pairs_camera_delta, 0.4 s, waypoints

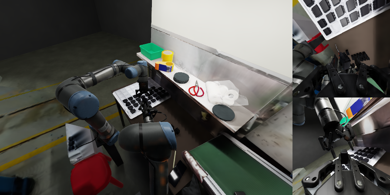R -12 42 962, -16 -70 70, 90 19 40, 25. L -15 19 974, 5 89 46, 99 -12 12, 70. Camera 972, 0 -70 -71

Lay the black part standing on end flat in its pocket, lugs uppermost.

R: position x=+0 y=+1 z=+2 rotation rx=-8.6 ry=-37.0 rz=+36.6 grip=-25 | L: position x=+0 y=+2 z=-6 rotation rx=+14.5 ry=-1.8 rz=+1.7 grip=-1
